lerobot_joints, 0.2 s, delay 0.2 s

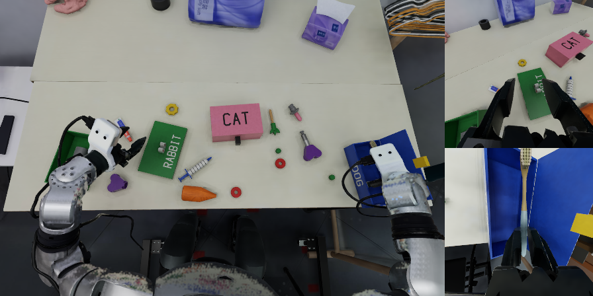R joints -70 -77 75 21 42 59 24, 324 -393 82, 31 -40 -86, 38 -78 50, 10. L joints -4 55 30 -29 -38 68 -34, 293 259 139, 78 -29 -55, -35 -94 0, 45. Camera 146 34 691, 27 2 -96, 19 -98 3
{"right_j1.pos": -69.6, "right_j2.pos": -76.8, "right_j3.pos": 74.6, "right_j4.pos": 21.5, "right_j5.pos": 42.0, "right_j6.pos": 58.6, "right_j7.pos": 23.6, "right_grip.pos": 13, "left_j1.pos": -3.7, "left_j2.pos": 55.0, "left_j3.pos": 30.1, "left_j4.pos": -28.5, "left_j5.pos": -37.7, "left_j6.pos": 67.8, "left_j7.pos": -33.7, "left_grip.pos": 54}

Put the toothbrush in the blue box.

{"right_j1.pos": -70.2, "right_j2.pos": -75.1, "right_j3.pos": 74.3, "right_j4.pos": 26.4, "right_j5.pos": 41.5, "right_j6.pos": 58.6, "right_j7.pos": 24.0, "right_grip.pos": 0, "left_j1.pos": -3.7, "left_j2.pos": 55.0, "left_j3.pos": 30.1, "left_j4.pos": -28.5, "left_j5.pos": -37.7, "left_j6.pos": 67.8, "left_j7.pos": -33.7, "left_grip.pos": 55}
